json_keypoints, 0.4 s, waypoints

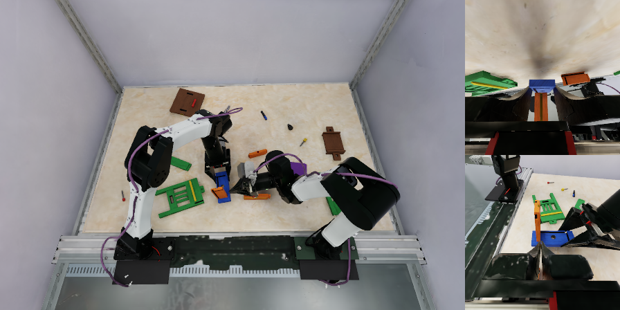R 180 5 79, -10 97 -22, 99 10 1, 0. L 245 44 44, -34 -20 -92, 12 -98 16, 46. Camera -108 -19 862, 48 3 -88, 0 -100 -3
{"right": {"points": [191.7, -111.3, 105.6, 170.2, 4.2, 79.4, 190.1, 6.2, 79.5]}, "left": {"points": [285.0, 67.6, 154.8, 248.7, 11.8, 49.6, 240.5, 76.3, 38.9]}}

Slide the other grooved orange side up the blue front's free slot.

{"right": {"points": [188.7, -111.6, 104.5, 163.8, 3.9, 81.4, 183.6, 6.4, 81.2]}, "left": {"points": [285.8, 72.0, 161.5, 250.9, 12.5, 59.6, 244.4, 64.5, 45.9]}}
